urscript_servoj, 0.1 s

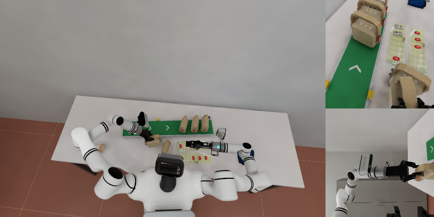R joints 5 83 -108 -68 145 86 -24, 251 -123 307, 11 99 -7, -1 -7 -100, 35. L joints -50 -66 142 84 -115 -50 50, 335 106 195, 3 -53 -85, -97 -23 11, 22. Camera -120 2 1398, 49 2 -87, 1 -100 -2
servoj([0.0942, 1.4474, -1.8851, -1.1897, 2.5378, 1.5069, -0.4193]) # right
rq_move(113) # right
servoj([-0.8680, -1.1598, 2.4836, 1.4588, -2.0097, -0.8685, 0.8715]) # left
rq_move(165) # left

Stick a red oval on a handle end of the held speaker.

rq_move(111) # right
servoj([-0.8266, -1.0982, 2.4484, 1.5145, -2.0685, -0.8291, 0.7555]) # left
rq_move(255) # left
